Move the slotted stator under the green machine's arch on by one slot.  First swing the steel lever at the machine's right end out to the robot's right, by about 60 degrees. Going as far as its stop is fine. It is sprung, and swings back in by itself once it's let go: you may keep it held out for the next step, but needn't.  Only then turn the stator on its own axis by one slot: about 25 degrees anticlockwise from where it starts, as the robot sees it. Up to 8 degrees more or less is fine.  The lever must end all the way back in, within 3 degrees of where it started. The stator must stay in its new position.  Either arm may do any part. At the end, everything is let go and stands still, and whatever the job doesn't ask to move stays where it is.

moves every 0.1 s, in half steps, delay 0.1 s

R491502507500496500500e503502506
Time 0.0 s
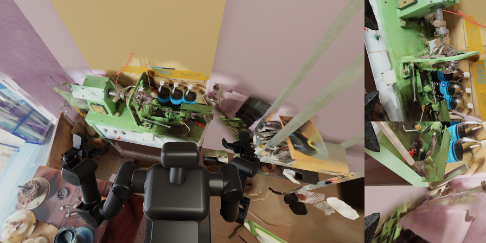C561 R580794389476557578596503527095e569784272 L391761369534557575591501458095e400773271

R463506526500488502500e510504521
R425512551500478504500e519506544
R391518567500466504500e527508563
R367524572498458500500e535506579
R359530566496456496500e540500588
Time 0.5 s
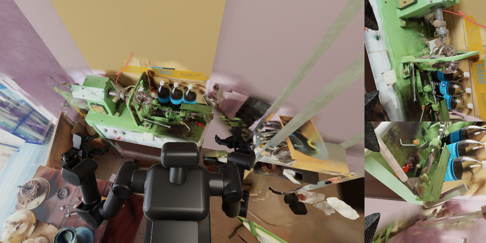C561 R564797399462557573590505544095e572785280 L391761369534557575591501458095e400773271

R361536554493454491500e541494592
R375546536492456487500e540488588
R400552524492462483500e537484578
R427554512492468481500e532482565
R453542507492476485500e524484552
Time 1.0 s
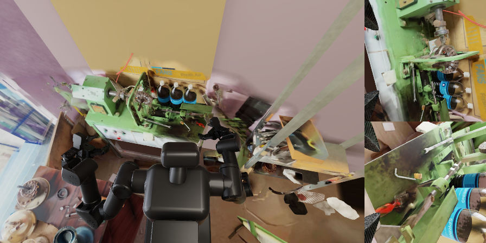C561 R534809408445566551569502572095e581783299 L391761369534557575591501458095e400773271

R476526505495486491500e516488532
R492510503500494496500e508494513
hold
hold
hold
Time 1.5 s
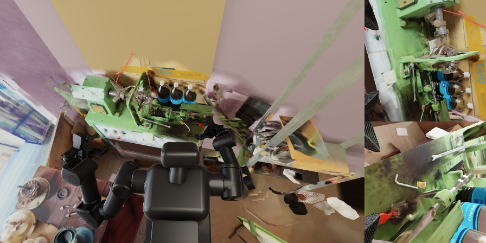C561 R529814409445570544563500578095e584781305 L391761369534557575591501458095e400773271

hold
R500506500498500498460 L505504509503500508500
R500512500498500496460 L512510519508500515500
R498512500498500496460 L519512522508502517500
R500512500498500496460 L519512522508502515500e518504482
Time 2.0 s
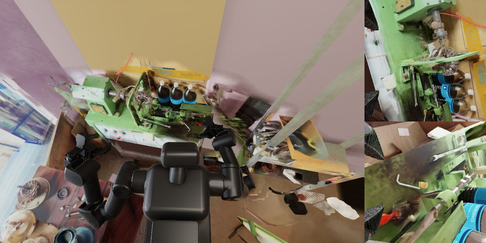C561 R529815409445572543563500578068e584781305 L392762371529557577591509459095e402774270

R500518502498500496460 L519512522508502517500e516500478
R500524504495502494460 L518514518506502517500
R498526502495500493469 L519514522506504517500
R494522503495500494483 L519514522506504515500
R498520500497500494494 L518514520506502515500
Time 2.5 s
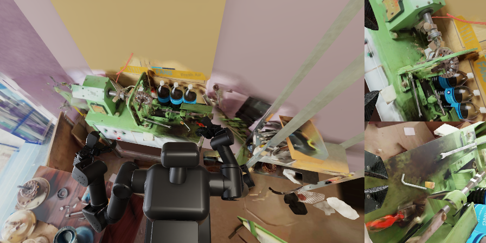C561 R529821409449576541563500578009e584781307 L395764377522556580587526459095e407776266

R502518500498500496500 L518514520508502517500
R504518498496500496500 L521514522508502517500
R506518499495500494500 L520516520506502515500
R511510495 L523514522506502515500
R517504490 L521516522508502517500
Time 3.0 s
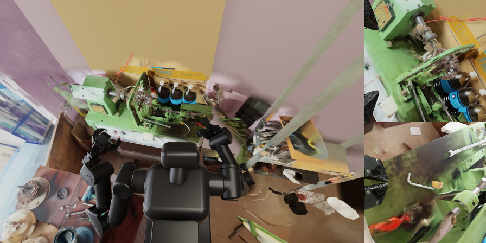C561 R529825408452579539563500578003e584781309 L399767383513552584582542461095e412776262

R524504485 L523516522508504517500e501482470
R528508483498504498500 L520518518506504515500e493478471
R532510482498506498500 L522518518504504516500
R532510480 L520516520506502517500
R532510478 L523514522506502517500
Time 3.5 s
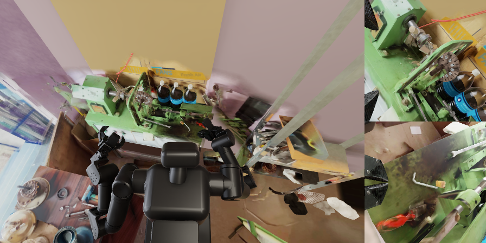C561 R533824406452578540563500577003e586780305 L402770389506548588574557464095e412772256

R530510478496504498500 L523516522506504515500
R530512480496504498500 L525514521506504515500
R532512480 L521518522506502515500e475482495
R534512480498504498500 L523516522506504517500e473482497
R534512480498506498500 L520518520506504517500
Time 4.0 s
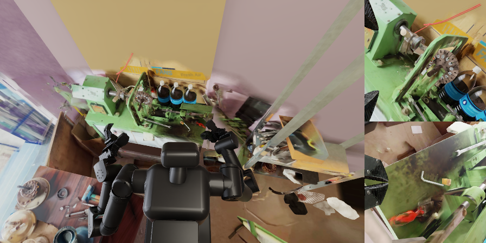C561 R539824403452578541564499577003e589780300 L406772395500542591563570468095e409769255

R534512482496506498500 L521518522506504515500
R536512484496504498500 L523518522506502515500
R537512486 L521516522506502517500
R537512486496504498500 L523518522506504515500
R537512488496506498500 L521516522506504515500e500510516
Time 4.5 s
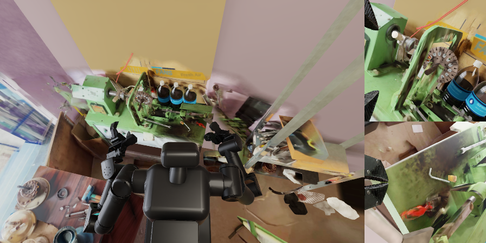C561 R545824400452578541565500576003e591779296 L410775400495535593551582472095e405768257

R537510490498506496500 L521514524506502517500e502514518
R537510492498504496500 L519514524508502517500
R537508492 L521516524508502515500
R540508495498506498500 L519516522506502515500
R540508497498506498500 L521514524506502517500
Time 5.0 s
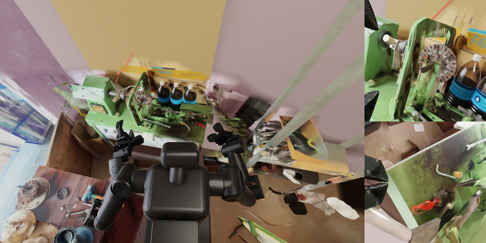C561 R551825399453578542567500575003e593778293 L413777406491528596537590478095e404770261

R540508497 L519514524508502517500
R540508497 L519516524508502515500
R542508501498506498500 L519514524508502517500
R540508501498506498500 L521512524508504517500
R541508503498506496500 L521514524506504517500
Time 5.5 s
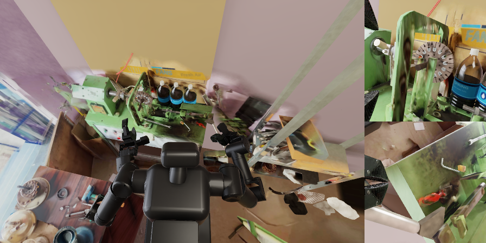C561 R557825399454578542568501574002e595777291 L417780411488519598522596484095e403773267

R539506504500506496500 L517512524506502517500
R539504506 L519512524508502517500
R539504508 L517512524508502517500
R539504508 L517514522506502515500
R537504508498506498500 L516512520506502515500e514516519
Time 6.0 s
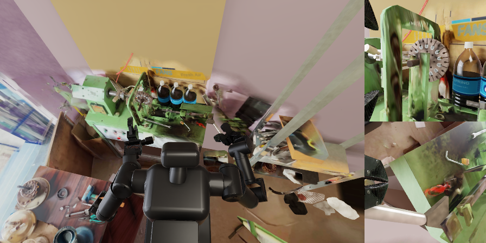C561 R563825400455578543569500573002e596776291 L421783417487510599507599490095e404776273

R531502507 L514508515505500511500
R529502509 L512510513505500507500
R529502511 L510508515505500509500
R529500511 L510508515503502510500
R525500509 L512506513503502510500
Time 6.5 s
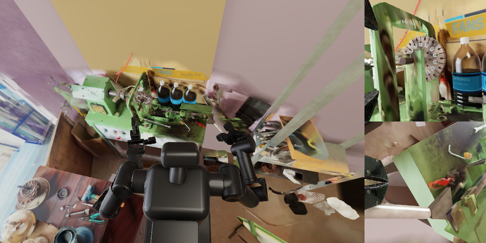C561 R567826401455579542570501572002e597775292 L423785421487504599496600495095e407779276

R523500509 L509504511505500509500
R523500509 L509506511505500507500
R523500507502504498500 L507506509503500506500
R523500507 L507504509503500506500
R519500508 L505504507
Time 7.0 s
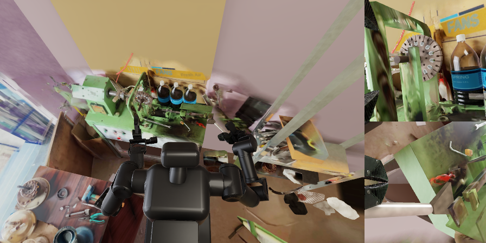C561 R570826402455579543570501571002e598775292 L425786423487500599489599498095e408781279

R517500506 L505504506502500504500
R517498506 L505502506503502506500
R517498506 L505504506503502506500
R517498506 L505502506503500508500
R517498506 L505504506503500506500
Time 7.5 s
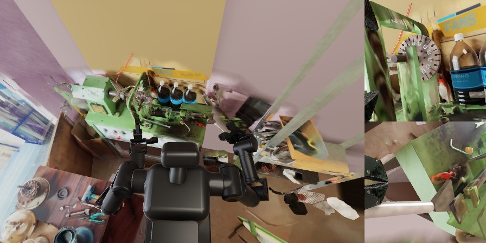C561 R571826402455579543570501571002e598774292 L426786425488497599485599501095e409781281

R515498506 L505504506502500504500
R515498508 L504502504500500504500
R515498508500504498500 L504502504500500504500
R515498506 L502502504502500504500
R513498507 L502502504502500504500
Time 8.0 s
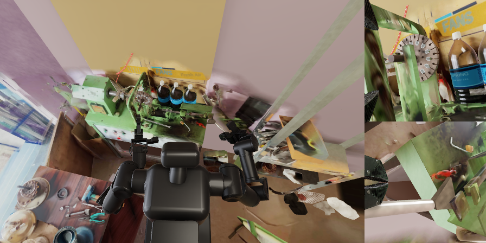C561 R572826403456579543571501571002e598774293 L427787426488495599481598502095e409782282

R513498507 L504504504502500504500
R515498506 L505502506503500506500
R513498505 L505504506
R515498504 L502502504502500504500
R515498506 L502502504
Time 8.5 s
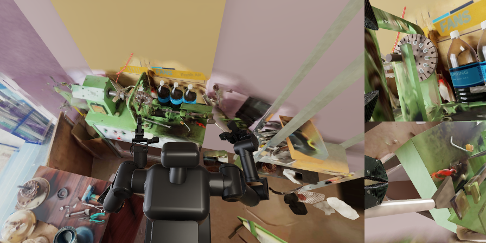C561 R573826403456579543571501571002e599774293 L428787427488493599477597504095e410782283

R515498506
R513498505
R511498505
R511498505
R511498505
R511498505
R511498505
R511498505
R511498505 L499496510500500502460
R511498505 L499494522500500502460
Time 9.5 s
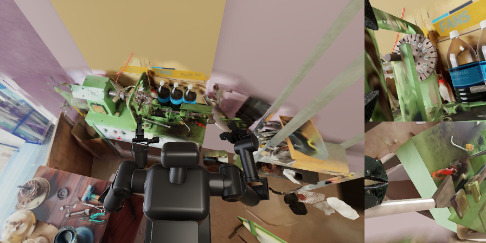C561 R573826403456579543571501571002e599774293 L428787428488492599476597505093e410783284

R511498505 L499492530500502500460
R511498505 L499494530500502500460
R511498505 L497494530500500500475
R511498505 L495494531498500500485
R511498505 L497494527500500500493
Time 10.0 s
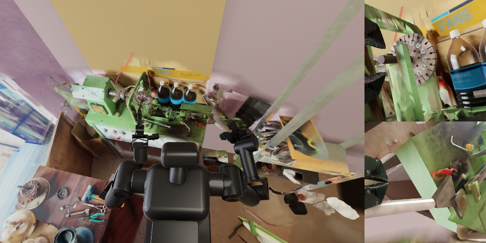C561 R573826403456579543571501571002e599774293 L428786434489492599475597505040e411784290

R511498505 L497496523
R511498505 L498500516500500500493
R511498505 L499500510500500498493
R511498505 L501500506498500498465
R511498505 L500502502498500500468
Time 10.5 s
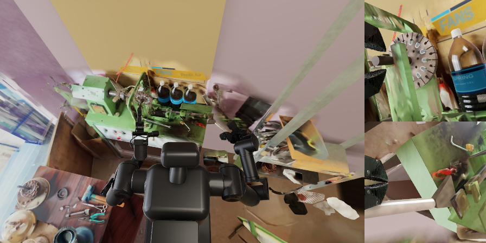C561 R573826403456579543571501571002e599774293 L427785438488492599476597505027e411784293

R511498505 L502498500500502500477
R511498505 L500500500500502500484
R511498505 L500502500500500500484
R511498505 L500502500500500500484
R511498505 L500502500496500486490
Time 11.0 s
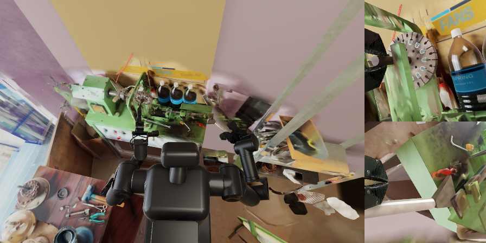C561 R573826403456579543571501571002e599774293 L427785439489492599476597505016e411784293

R511498505 L500502500493500471490
R511498505 L500502500492500463490
R511498505 L500502500491500461490
R511498505 L500500500491502461490
R511498505 L502500500491502461490
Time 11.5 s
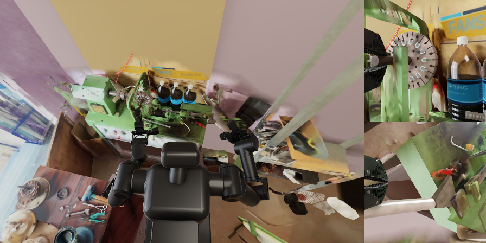C561 R573826403456579543571501571002e599774293 L427785439488501599503600499016e414785292

R511498505 L500500500494500466490
R511498505 L500500500495500472490
R512486503 L500498500498500486529
R514474502 L500498500500500496529
R513476505 L500498500500500500526e488496503
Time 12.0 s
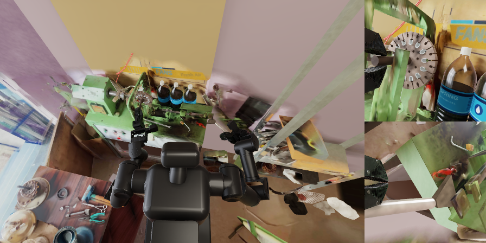C561 R574825403456579543571502570002e599774293 L427786439489508599525597495025e417786291

R511476505 L501500488500500500517e485494494
R510472503 L505498477500502500509
R512468503 L507502471498502500506
R513468505 L503498471500500500512
R511468505 L503496470500500500511
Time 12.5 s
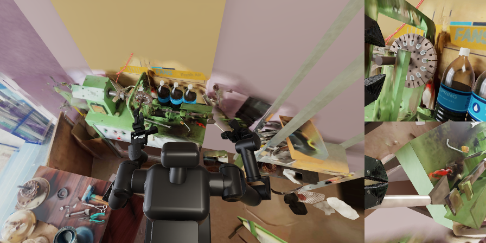C561 R574820402456579543571502570002e601772294 L428785435489508599525597495049e415785288

R510470503 L503494470500500500509
R512464503502502498540 L504470461500500500538
R514458500502502498540 L503448453498500500536
R512450501502502498540 L505434453500502500529
R506446497502500500540 L503436457500502500513
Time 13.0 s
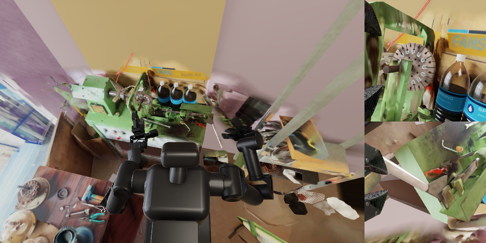C561 R576811402457579543572501569034e603770294 L429778425489508599525597495086e414784281

R502464500502500500540 L501462476
R502486502502500500540 L501486492
R498498500500500500530
R498498500500500500518
R498498500500500500508
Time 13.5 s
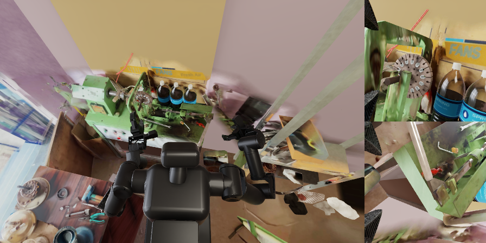C561 R577806402457579544572501569090e605769295 L429772421489508599525597495095e412782278

hold
hold
hold
hold
hold
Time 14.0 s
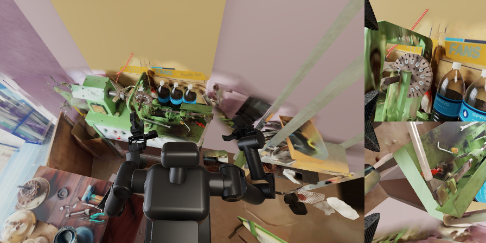C561 R577806402457579544572501569095e605769295 L429772421489508599525597495095e412782278

hold
hold
hold
hold
hold
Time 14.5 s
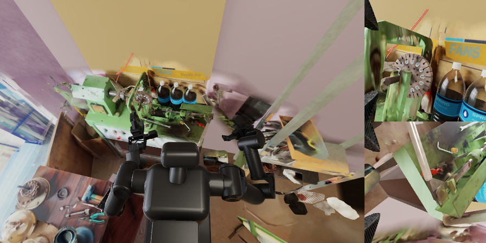C561 R577806402457579544572500569095e605769295 L429772421489508599525597495095e412782278

hold
hold
hold
hold
hold
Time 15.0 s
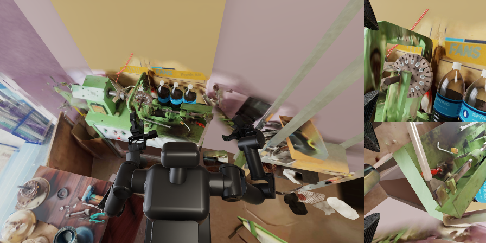C561 R577806402457579544572500569095e605769295 L429772421489508599525597495095e412782278

done
